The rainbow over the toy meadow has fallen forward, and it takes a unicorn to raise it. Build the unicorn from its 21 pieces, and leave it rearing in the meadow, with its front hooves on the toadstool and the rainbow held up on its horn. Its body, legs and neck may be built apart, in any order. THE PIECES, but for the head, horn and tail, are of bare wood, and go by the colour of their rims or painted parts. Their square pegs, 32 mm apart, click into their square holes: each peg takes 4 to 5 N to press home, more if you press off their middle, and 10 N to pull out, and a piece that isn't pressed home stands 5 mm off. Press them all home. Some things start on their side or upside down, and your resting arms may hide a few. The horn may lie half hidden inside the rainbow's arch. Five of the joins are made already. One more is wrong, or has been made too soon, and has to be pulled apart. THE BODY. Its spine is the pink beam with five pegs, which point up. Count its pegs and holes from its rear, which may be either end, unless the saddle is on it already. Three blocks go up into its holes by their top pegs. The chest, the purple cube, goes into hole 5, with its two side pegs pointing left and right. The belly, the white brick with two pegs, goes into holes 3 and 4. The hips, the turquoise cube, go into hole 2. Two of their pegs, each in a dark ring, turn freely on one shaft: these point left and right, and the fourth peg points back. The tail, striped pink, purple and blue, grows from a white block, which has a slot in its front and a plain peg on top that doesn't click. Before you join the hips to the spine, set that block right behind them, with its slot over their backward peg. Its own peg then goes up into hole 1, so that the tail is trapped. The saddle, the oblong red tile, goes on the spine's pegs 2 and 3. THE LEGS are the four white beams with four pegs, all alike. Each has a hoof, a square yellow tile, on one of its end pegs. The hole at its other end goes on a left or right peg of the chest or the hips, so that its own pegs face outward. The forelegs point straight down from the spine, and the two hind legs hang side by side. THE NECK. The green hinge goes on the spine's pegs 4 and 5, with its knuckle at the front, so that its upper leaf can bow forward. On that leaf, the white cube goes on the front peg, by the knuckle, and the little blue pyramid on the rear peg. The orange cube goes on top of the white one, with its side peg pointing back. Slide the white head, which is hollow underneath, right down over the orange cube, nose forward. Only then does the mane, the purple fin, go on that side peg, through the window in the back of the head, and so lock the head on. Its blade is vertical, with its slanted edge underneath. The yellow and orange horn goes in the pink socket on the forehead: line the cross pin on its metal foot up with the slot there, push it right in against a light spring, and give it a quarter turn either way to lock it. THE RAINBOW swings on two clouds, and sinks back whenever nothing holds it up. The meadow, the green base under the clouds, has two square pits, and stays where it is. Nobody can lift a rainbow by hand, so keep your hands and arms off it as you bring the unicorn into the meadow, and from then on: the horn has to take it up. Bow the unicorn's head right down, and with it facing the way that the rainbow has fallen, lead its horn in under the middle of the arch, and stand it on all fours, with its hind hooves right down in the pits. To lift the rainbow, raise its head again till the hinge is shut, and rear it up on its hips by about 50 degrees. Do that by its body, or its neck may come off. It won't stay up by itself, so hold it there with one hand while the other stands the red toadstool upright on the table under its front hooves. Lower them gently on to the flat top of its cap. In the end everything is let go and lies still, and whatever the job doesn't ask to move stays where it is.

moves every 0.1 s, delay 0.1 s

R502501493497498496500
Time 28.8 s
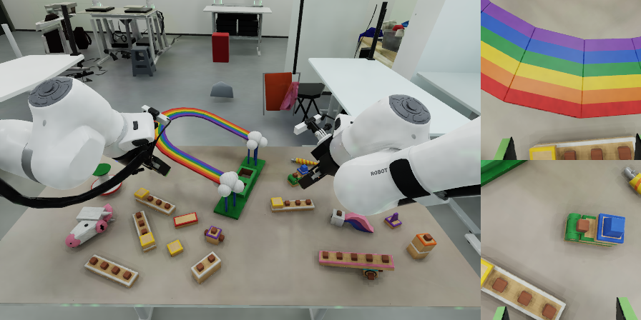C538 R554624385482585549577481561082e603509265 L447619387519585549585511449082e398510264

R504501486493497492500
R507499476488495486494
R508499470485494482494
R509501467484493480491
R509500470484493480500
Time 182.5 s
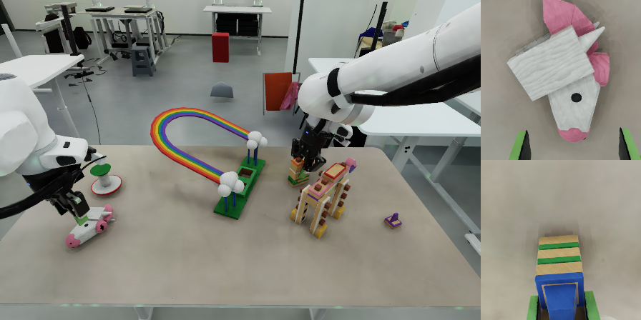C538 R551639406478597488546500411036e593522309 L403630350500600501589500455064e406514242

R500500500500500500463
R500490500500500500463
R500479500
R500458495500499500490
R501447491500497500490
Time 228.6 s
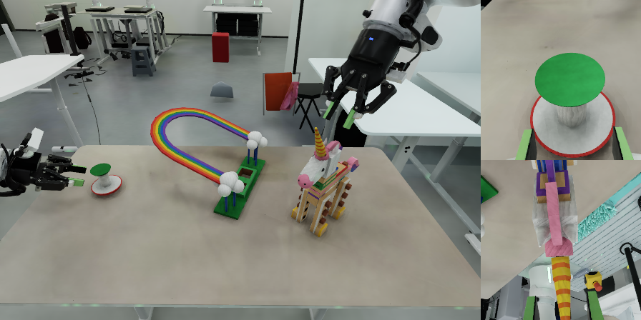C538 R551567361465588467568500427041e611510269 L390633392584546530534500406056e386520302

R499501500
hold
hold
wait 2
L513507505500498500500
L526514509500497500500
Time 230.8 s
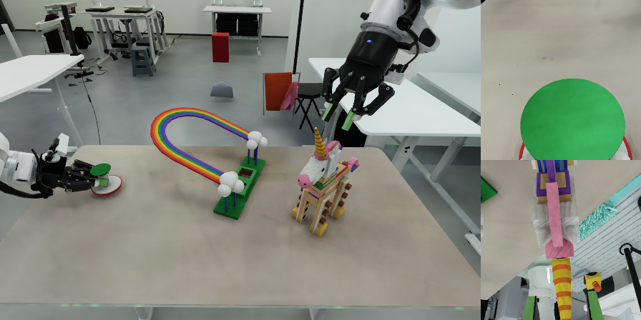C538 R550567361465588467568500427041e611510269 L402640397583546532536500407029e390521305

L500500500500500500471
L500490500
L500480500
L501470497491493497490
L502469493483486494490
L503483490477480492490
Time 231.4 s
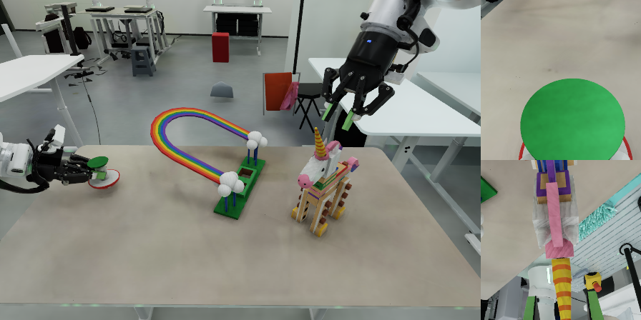C538 R550567361465588467568500427041e611510269 L402632397582546534543491410029e390518299

L504496490473477490490
L504504491472477489490
L504501492472477489490
L503498492472476490490
L503499490472476490490
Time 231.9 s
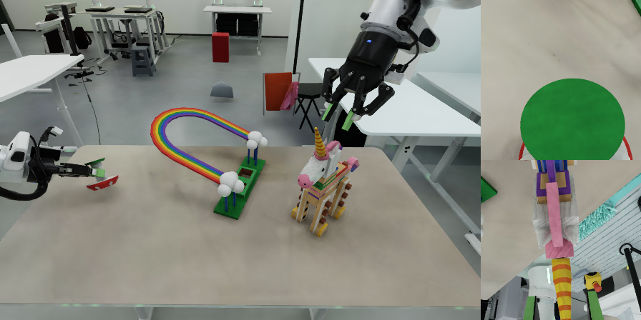C538 R550567361465588467568500427041e611510269 L403630392575551543567443451029e391514288

L505500490472477489490
L503500491472477489490
L503500491471477490490
L504499490471477490490
L504499490472477490490
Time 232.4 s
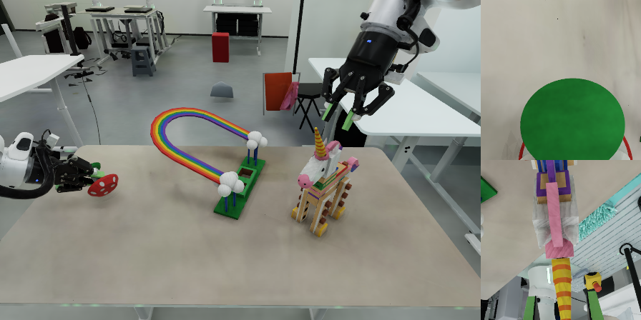C538 R550567361465588467568500427041e611510269 L404631388566560545559422519029e393511279

L503500490472477490490
L503501490471477490490
L504500490471477490490
L503500490471477490490
L503500489472477490490
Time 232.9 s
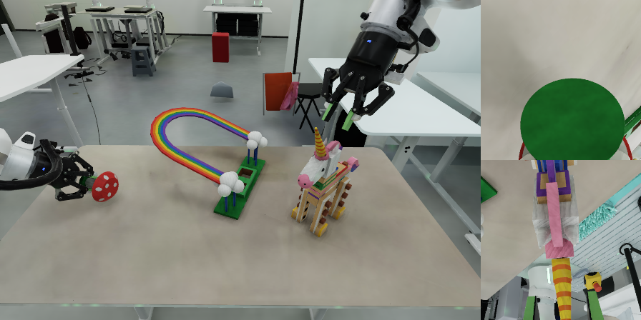C538 R550567361465588467568500427041e611510269 L406633383561570537523440577029e394511274

L502500490472477490490
L504500490471477489490
L504501490471477489490
L503502490472477489490
L501508494483486494490
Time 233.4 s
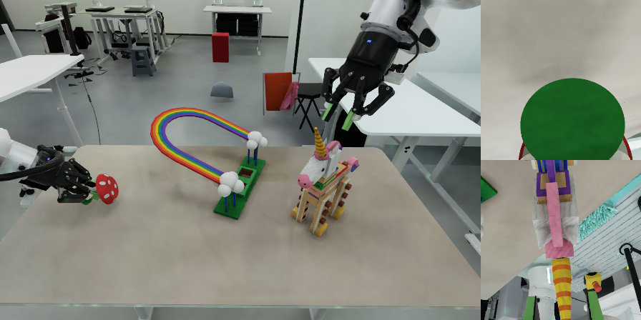C538 R550567361465588467568500427041e611510269 L407634378561575525475488596029e394510273

L500512498493496498490
L500508501
L501502502
L501496502
L501497500
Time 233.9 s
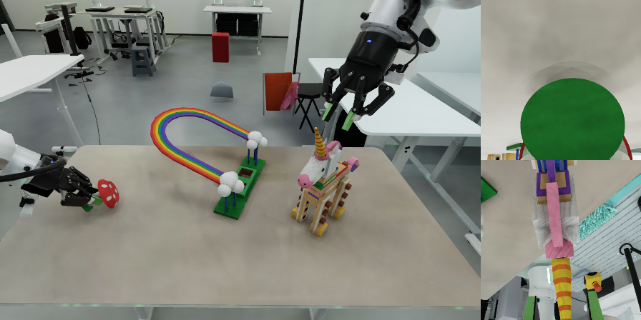C538 R550567361465588467568500427041e611510269 L407638377562575522467500594029e394511276

L501498499
L501498499
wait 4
L500503500
L500505500
L500508501501499499490
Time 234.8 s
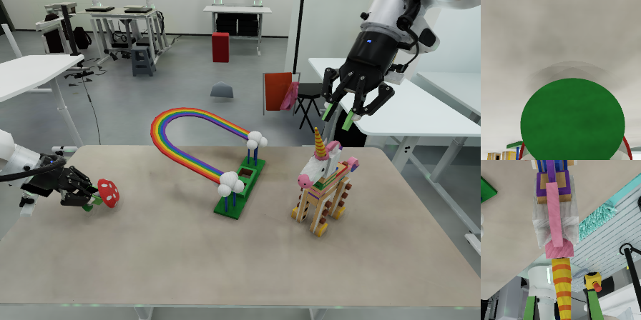C538 R550567361465588467568500427041e611510269 L408637376562575522467500594029e394511276

L500509502
L500506501
L500502501
hold
hold
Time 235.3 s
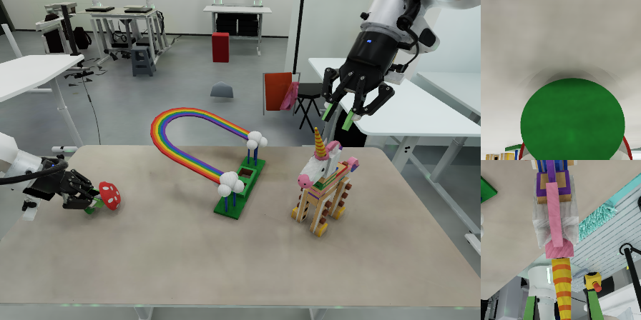C538 R550567361465588467568500427041e611510269 L408640376563574523466500594029e394511278

hold
L499500501500500500522
L499500500500500500522
L499500500500500500522
L500501500500500500515
L496497498500500500507
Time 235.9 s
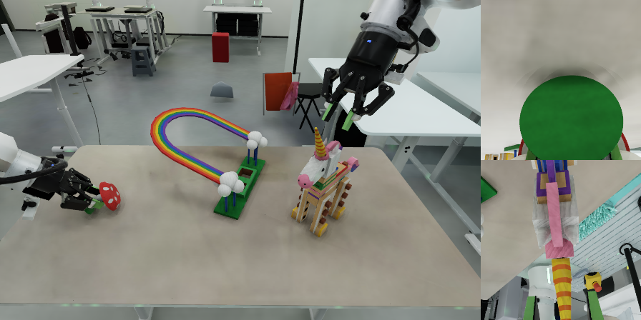C538 R550567361465588467568500427041e611510269 L408640377563574523466500594043e394511278

L493492497
L485482494
L481477491
L479475490
L481477490
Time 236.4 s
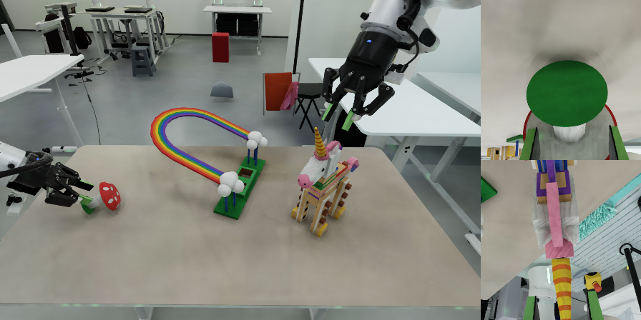C538 R550567361465588467568500427041e611510269 L401632375563574524466499594050e393510272

L489487495
L496496498
L502502500
hold
hold
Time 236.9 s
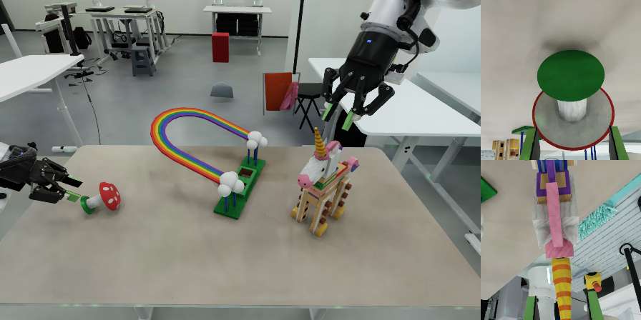C538 R550567361465588467568500427041e611510269 L397628373563574523466500594050e393510267

hold
hold
R508511509496501504512
R516523518492501508512
R522531524490500511522
R519527523491500510512
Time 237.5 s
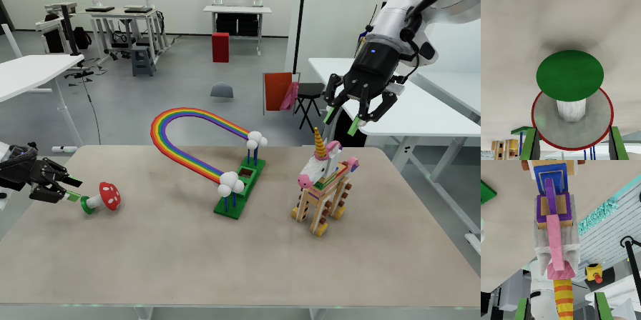C538 R555574365458582462567499426053e610510273 L397628373563574523466500594050e393510267

R508511512495500506511
R503501504
R498495498
R499497499
hold
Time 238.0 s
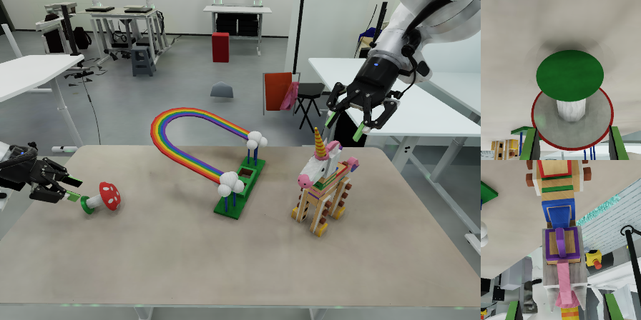C538 R558578369453577457567500426065e606511281 L397628373563574523466500594050e393510267

hold
hold
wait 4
R494512494
R488524487500498500500
R485529485
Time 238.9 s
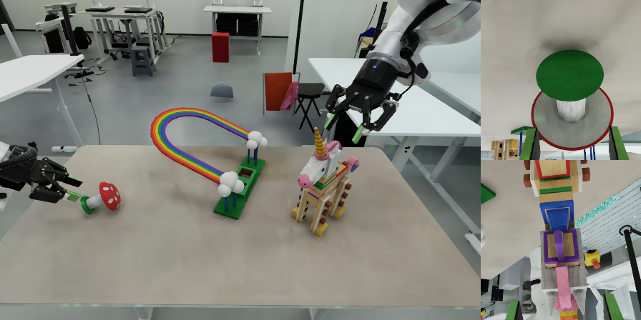C538 R557581368453577456568499426065e606511281 L397628373563574523466500594050e393510267

R487523488
R493512492
R495508494
R497504498
R499502499
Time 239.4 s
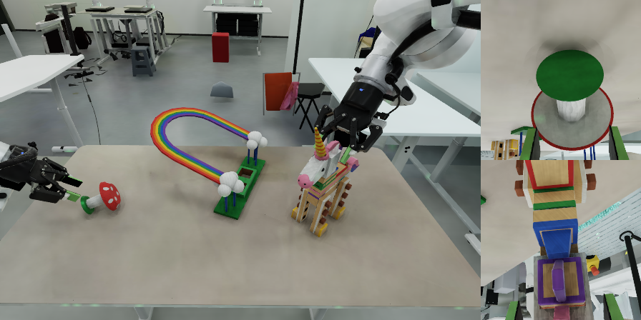C538 R553590363454577456569499427065e607510279 L397628373563574523466500594050e393510267

hold
hold
hold
R500500500501501500460
R500500500501501500460
R499500499500500500460
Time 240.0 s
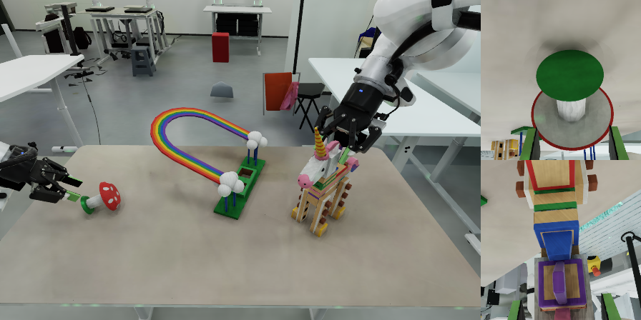C538 R552590363453577456568500427057e607510278 L397628373563574523466500594050e393510267

R499500499500500500460
R500500500500500500460
R501500501500500500460
R499500499502500497460
R497500497505500494490
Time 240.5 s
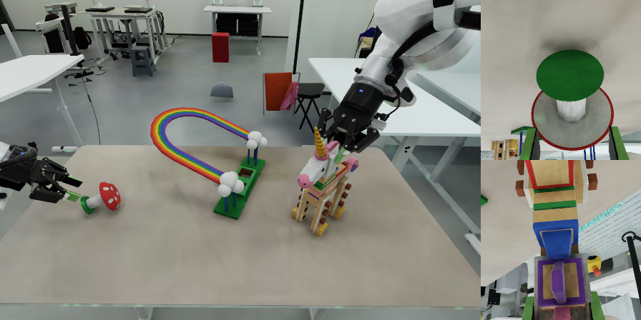C538 R552590363454577457568500427042e608510277 L397628373563574523466500594050e393510267

R494500494509500490490
R493501492512500488490
R491502491514500486490
R490502491515500484490
R490503491515501484490
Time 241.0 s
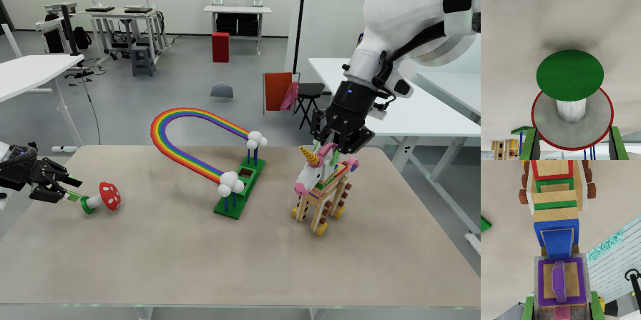C538 R549590360471592472569500427042e611510268 L397628373563574523466500594050e393510267

R491504491515501484490
R492505492516500484490
R492506492516500484490
R493507493516501484490
R493507493515501484490
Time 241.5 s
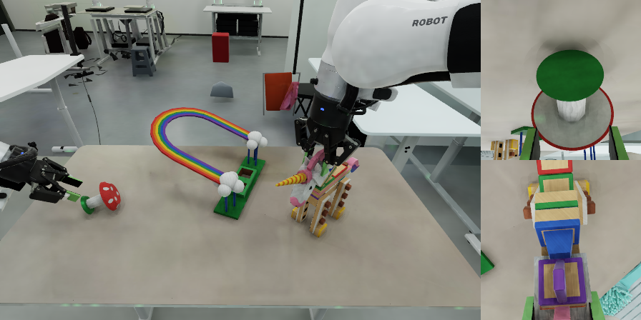C538 R544593356500600499568499427042e612510257 L397628373563574523466500594050e393510267

R494508494515500484490
R494509495516500484490
R495510496516501484490
R496510496516501484490
R496511497515500484490
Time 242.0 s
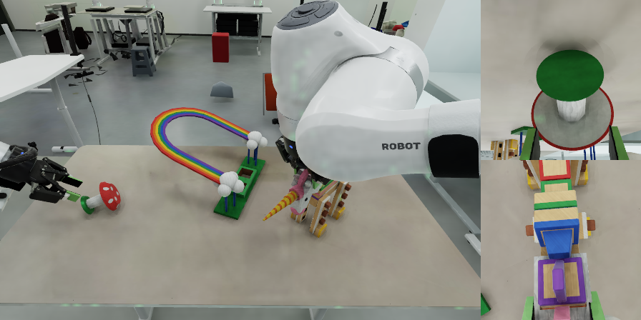C538 R541597353526594524568500427042e609511253 L397628373563574523466500594050e393510267

R497511498515500484490
R497512498516501484490
R498512499516501484490
R499510500512500487490
R499507501509500491490
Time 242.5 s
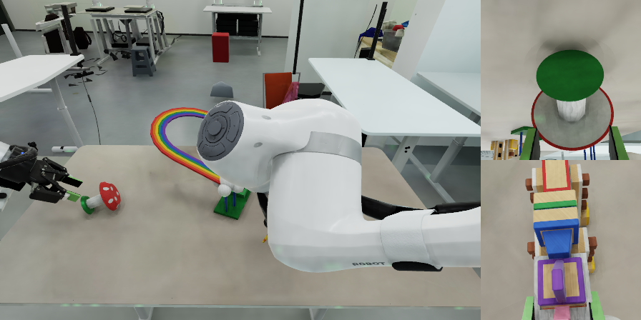C538 R539603351550572547568500427042e600510256 L397628373563574523466500594050e393510267

R500503501506501494490
R499503500505500494490
R499501500503500497490
R500501501
hold
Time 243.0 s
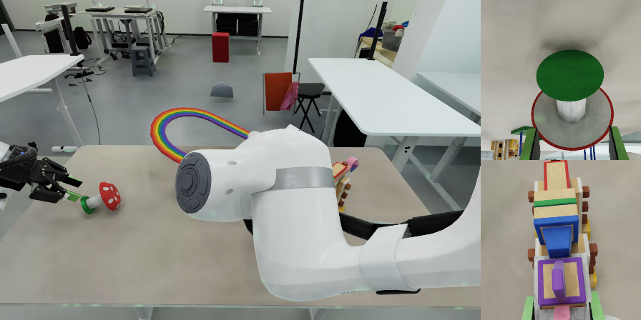C538 R539606351558560554568500427042e595510261 L397628373563574523466500594050e393510267

hold
R500500501500500500522
R500500501500500500522
R500500500500500500522
R500500500500500500515
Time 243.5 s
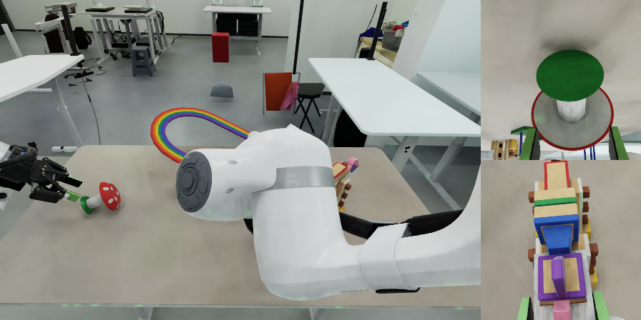C538 R539606351558560554568500427054e595510261 L397628373563574523466500594050e393510267

R494494494500500500505
R489487489
R481478481
R477474477
R486484485
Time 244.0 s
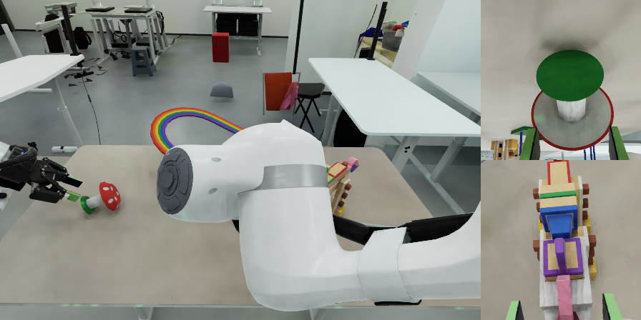C538 R533600346558560555569501427064e595510260 L397628373563574523466500594050e393510267

R496496495
R502504502
hold
hold
hold
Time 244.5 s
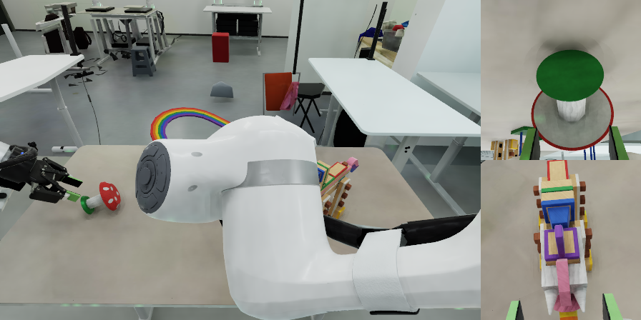C538 R531598343558561554568500427064e595510260 L397628373563574523466500594050e393510267

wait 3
R505495504496500504500
R509491508493500507500
R516485515487500514500
R520485516484500517500
R523486521483499519500
R523490520483499518500
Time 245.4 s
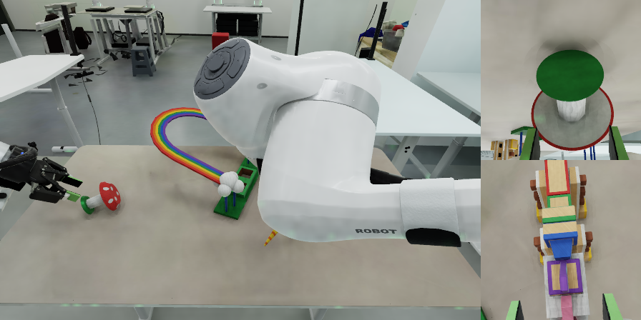C538 R536592349547577543568500426064e602511253 L397628373563574523466500594050e393510267

R522497520483499518500
R523497522483500518500
R523498523483500518491
R522499522483499518491
R522502523483499518494
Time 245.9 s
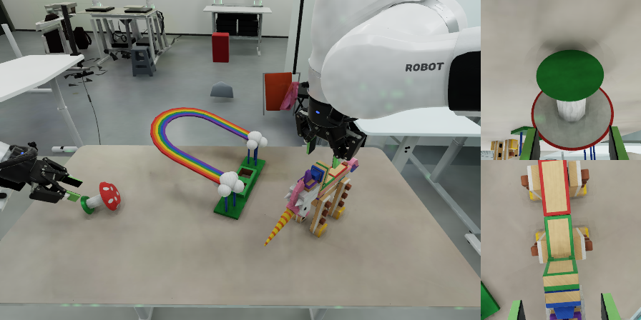C538 R549588360518597516568500426062e611511253 L397628373563574523466500594050e393510267

R521504523483499518500
R520507522483499518500
R519510521483500518500
R518515520483500518500
R517519519484499518500
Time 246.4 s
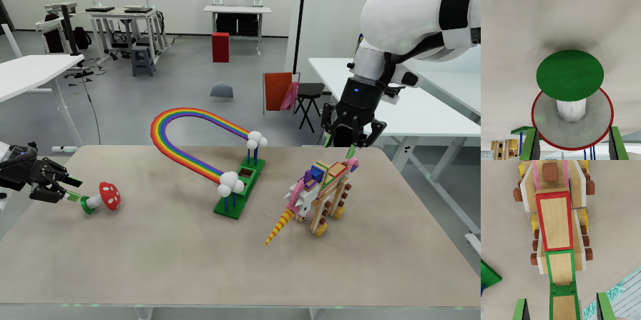C538 R561592371485598485568499427055e609510267 L397628373563574523466500594050e393510267

R515523518484499518500
R513524516485500518500
R505518509491500511500
R497512501497500504500
R492502496
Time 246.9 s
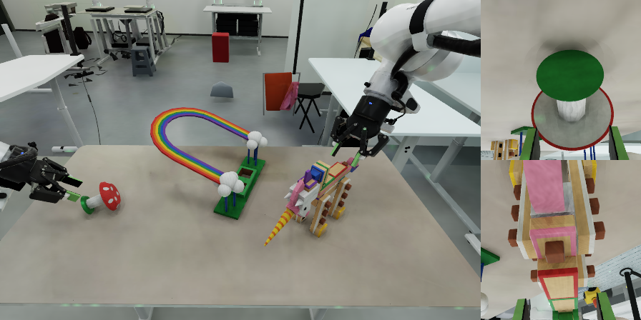C538 R570604379459582460568499427055e602513291 L397628373563574523466500594050e393510267

R498500498
R503501501
hold
hold
hold
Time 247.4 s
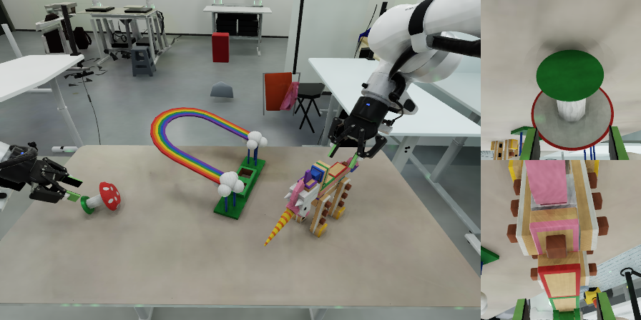C538 R568605377459582461569499427055e602513290 L397628373563574523466500594050e393510267

R493514494
R486527488
R484531486
R487522489
R493510494
R495508496
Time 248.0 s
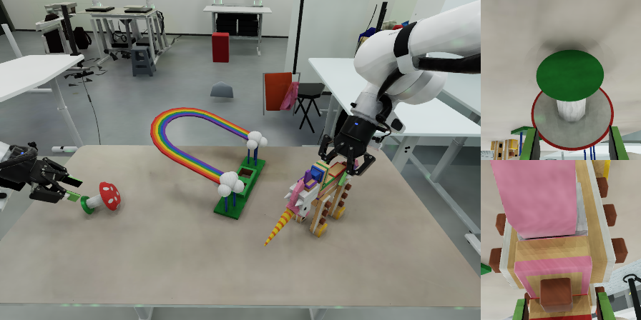C538 R563615373459582460569499427055e602512289 L397628373563574523466500594050e393510267

R498504499
hold
hold
hold
R500499500500500500460
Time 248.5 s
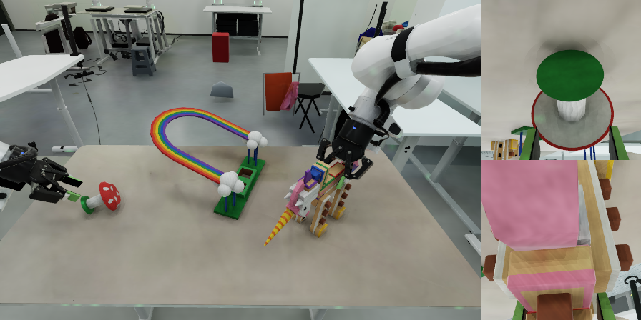C538 R561617372459582461569499427055e601512289 L397628373563574523466500594050e393510267

R500499500500500500460
R500499500500500500460
R500500500500500500460
R500500500500500500467
R500500500500500500467
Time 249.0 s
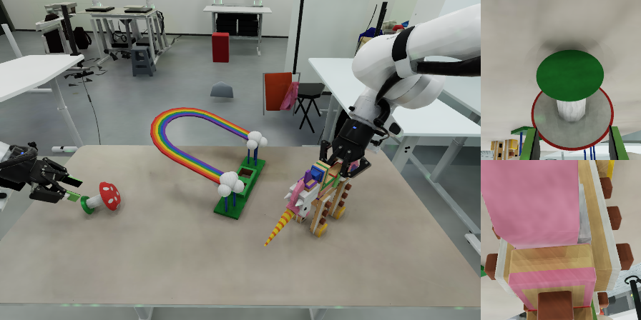C538 R561617372459582461569500427033e602512288 L397628373563574523466500594050e393510267

R500490500500500500467
R500479500
R493464506500505500490
R486458513500511500490
R476467522500517500490
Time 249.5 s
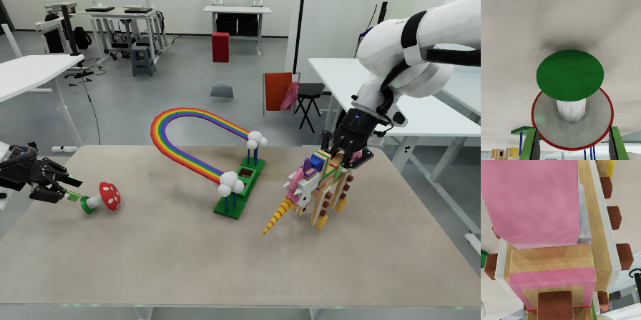C538 R561610373458582462567500425032e603512286 L397628373563574523466500594050e393510267

R470477527499521500490
R466484531500523501490
R466484531501522501490
R466486530501522500490
R466488529500523500490
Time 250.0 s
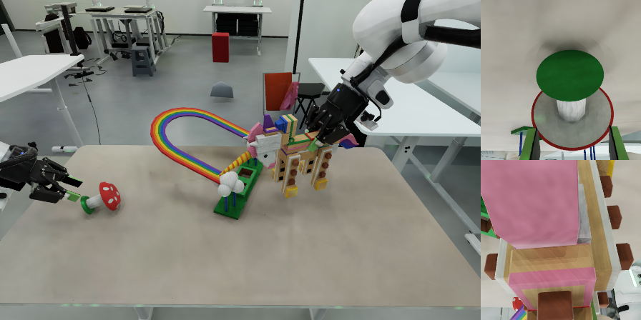C538 R547598387447582480535500406032e602511284 L397628373563574523466500594050e393510267

R463493529500523501490
R463497529501523501490
R459499525501523500490
R457498520501523500490
R458499504500522501490
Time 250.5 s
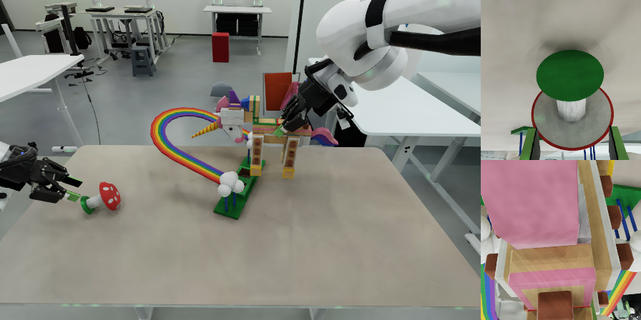C538 R526596402444582506488500401032e598512286 L397628373563574523466500594050e393510267

R462502493501522500490
R479507490501513500490
R493508496501504500490
R505505503
R501498504
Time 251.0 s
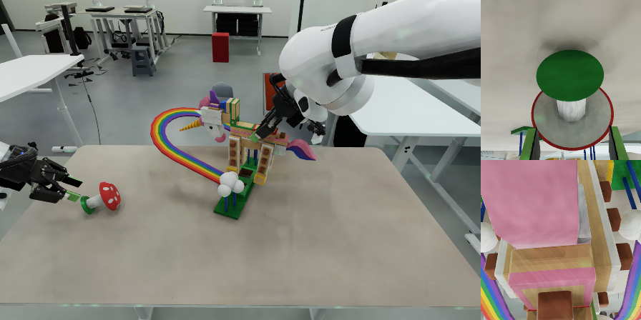C538 R514600400447583519465500406032e595512284 L397628373563574523466500594050e393510267

R495495499
R497496500
R500497501
R499497501
R499497501
